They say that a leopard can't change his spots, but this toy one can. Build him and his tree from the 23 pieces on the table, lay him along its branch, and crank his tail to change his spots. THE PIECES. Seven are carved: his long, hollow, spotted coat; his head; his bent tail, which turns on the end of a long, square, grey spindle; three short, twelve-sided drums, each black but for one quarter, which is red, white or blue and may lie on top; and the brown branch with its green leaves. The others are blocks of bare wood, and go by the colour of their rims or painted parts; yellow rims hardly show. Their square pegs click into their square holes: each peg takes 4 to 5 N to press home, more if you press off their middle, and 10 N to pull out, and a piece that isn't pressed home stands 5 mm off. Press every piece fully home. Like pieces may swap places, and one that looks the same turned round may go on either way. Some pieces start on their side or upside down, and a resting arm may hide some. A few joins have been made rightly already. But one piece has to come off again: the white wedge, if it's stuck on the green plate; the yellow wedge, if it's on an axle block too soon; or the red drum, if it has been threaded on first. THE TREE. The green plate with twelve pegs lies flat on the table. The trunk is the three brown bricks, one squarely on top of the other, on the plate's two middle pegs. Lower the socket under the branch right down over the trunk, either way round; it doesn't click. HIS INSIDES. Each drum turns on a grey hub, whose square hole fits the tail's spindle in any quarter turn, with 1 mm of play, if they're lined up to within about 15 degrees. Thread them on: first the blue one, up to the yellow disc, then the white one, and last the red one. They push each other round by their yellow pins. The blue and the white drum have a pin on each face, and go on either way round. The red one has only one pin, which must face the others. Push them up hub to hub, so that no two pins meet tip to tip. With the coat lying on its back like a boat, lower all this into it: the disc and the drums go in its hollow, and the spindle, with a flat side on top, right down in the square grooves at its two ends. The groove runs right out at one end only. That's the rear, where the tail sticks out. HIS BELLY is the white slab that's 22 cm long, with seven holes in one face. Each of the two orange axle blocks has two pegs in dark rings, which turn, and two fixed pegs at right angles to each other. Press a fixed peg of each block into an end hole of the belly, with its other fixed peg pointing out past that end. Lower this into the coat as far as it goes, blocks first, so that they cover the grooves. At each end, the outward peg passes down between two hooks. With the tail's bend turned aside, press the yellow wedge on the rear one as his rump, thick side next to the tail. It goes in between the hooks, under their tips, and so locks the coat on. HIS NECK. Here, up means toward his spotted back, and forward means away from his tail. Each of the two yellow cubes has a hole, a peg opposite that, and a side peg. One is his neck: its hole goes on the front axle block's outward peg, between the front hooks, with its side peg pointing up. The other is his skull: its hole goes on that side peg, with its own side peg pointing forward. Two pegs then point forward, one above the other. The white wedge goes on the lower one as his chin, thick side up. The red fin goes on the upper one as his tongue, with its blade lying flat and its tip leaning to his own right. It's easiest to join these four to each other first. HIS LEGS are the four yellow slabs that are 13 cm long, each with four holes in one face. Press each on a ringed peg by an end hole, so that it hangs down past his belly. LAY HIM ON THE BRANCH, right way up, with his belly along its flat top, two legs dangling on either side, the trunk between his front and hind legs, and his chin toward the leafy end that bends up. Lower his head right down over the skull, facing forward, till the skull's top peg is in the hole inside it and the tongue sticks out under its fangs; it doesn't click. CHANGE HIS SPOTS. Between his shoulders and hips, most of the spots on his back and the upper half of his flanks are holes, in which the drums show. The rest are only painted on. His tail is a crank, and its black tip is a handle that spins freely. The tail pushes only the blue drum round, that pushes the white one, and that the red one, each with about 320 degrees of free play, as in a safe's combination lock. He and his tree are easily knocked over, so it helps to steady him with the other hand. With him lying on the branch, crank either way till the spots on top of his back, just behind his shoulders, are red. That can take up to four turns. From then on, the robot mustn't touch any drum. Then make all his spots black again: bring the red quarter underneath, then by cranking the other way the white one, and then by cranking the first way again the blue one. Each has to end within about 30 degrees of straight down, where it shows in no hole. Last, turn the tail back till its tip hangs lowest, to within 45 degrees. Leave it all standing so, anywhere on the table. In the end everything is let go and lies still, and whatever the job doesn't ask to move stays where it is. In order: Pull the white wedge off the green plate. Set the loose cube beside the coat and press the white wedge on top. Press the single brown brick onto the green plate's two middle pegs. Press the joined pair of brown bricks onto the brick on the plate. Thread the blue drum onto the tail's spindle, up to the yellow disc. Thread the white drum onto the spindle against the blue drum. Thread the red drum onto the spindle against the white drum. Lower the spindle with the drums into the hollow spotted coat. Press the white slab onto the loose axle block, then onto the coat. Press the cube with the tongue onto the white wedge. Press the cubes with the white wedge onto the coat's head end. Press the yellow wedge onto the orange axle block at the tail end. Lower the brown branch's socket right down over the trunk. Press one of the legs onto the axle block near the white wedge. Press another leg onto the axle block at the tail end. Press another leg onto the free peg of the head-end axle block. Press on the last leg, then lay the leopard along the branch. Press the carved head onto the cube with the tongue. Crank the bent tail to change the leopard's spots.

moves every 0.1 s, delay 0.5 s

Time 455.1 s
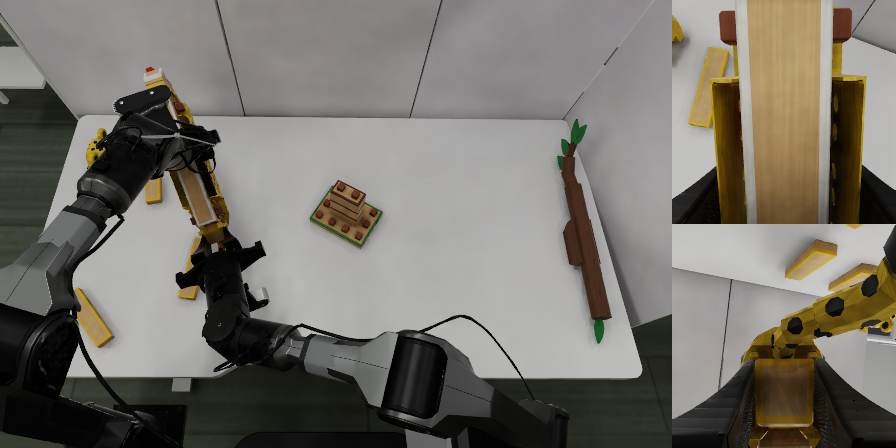C564 R449679331473542587407511466031 L436664363494587548593487534063

R500509496 L498486506505501501490
R500509496 L498486505505501500490
R500508496 L498486505505501500490
R501508497 L498487506505501500490
R501504498499500500490 L498488505505501501490
R500500499 L498489505505501501490
L498491504505501500490
L498492504505501501490
R499500499500499500514 L498491504505501501490
R499499499500499501513 L497489505505501501490
R499499499500499501510 L497489505505501501490
R498494500 L497492504503501501490
R497489501502500502500 L497494503
R497488502502500503500 L497494502
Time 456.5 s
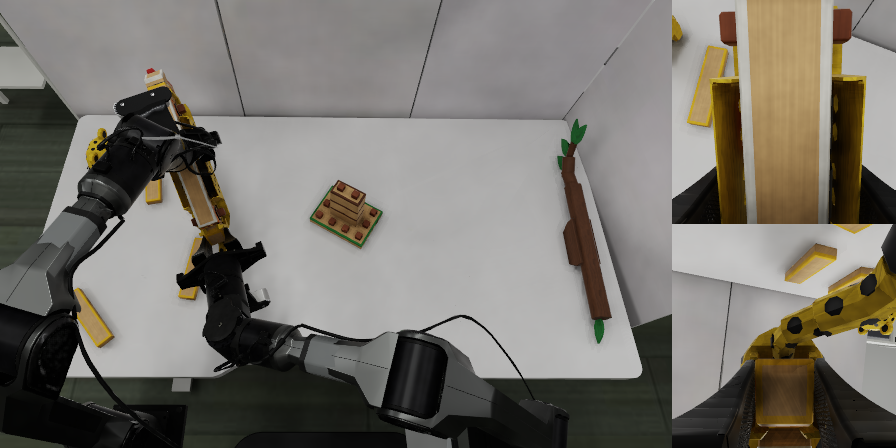C564 R450680331473543586407511466031 L436665362494587548593487534063

R501483491502500503500 L497495502
R506478480502501503500 L497495502
R508463485502502506506 L497495502
R510449496502504510506 L496495502
